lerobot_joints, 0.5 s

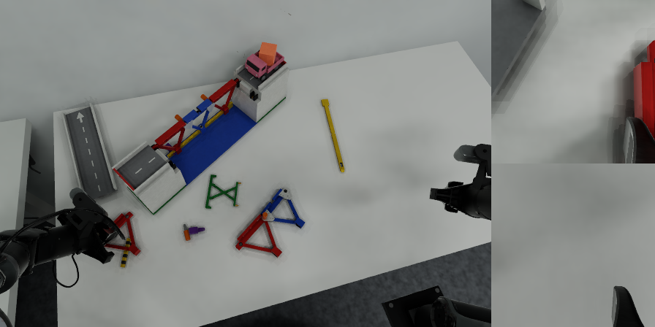R joints -27 62 -31 3 39 -5, 205 -396 125, 38 -18 -91, -41 -91 0, 29. L joints 17 109 -51 -54 38 115, 349 297 15, 28 -40 -87, -81 -59 1, 18. Camera 98 54 740, 41 -11 -90, -26 -97 0
{"right_j1.pos": -27.0, "right_j2.pos": 62.3, "right_j3.pos": -31.0, "right_j4.pos": 3.2, "right_j5.pos": 38.8, "right_j6.pos": -4.8, "right_grip.pos": 29, "left_j1.pos": 17.4, "left_j2.pos": 108.9, "left_j3.pos": -50.9, "left_j4.pos": -54.3, "left_j5.pos": 38.2, "left_j6.pos": 115.3, "left_grip.pos": 18}

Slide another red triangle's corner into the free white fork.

{"right_j1.pos": -27.0, "right_j2.pos": 62.3, "right_j3.pos": -31.0, "right_j4.pos": 3.2, "right_j5.pos": 38.8, "right_j6.pos": -4.8, "right_grip.pos": 30, "left_j1.pos": 18.1, "left_j2.pos": 101.9, "left_j3.pos": -54.4, "left_j4.pos": -45.1, "left_j5.pos": 45.5, "left_j6.pos": 103.7, "left_grip.pos": 17}
